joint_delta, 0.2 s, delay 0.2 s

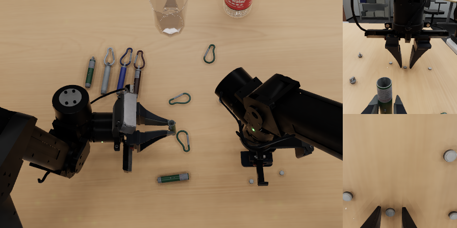R joints 39 100 61 -49 2 129, 233 -120 13, 0 0 -100, -100 1 0, 17. L joints -19 111 29 68 70 14, 264 41 74, 0 -100 -9, -100 0 0, 12. Camera 0 2 864, 35 4 -94, -2 -100 -5

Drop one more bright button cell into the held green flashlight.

R500500499503499497483 L500500500500500500488
